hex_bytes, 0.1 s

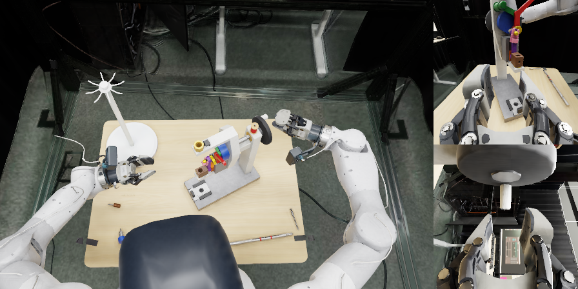R 217 950 564, -93 0 36, 0 -100 0, 39. L -186 1006 421, 96 -24 17, 17 0 -99, 36. Camera 1255, 2 90 44, 100 -2 0

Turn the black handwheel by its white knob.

8037FE836800800800AFA800800800800800800B73
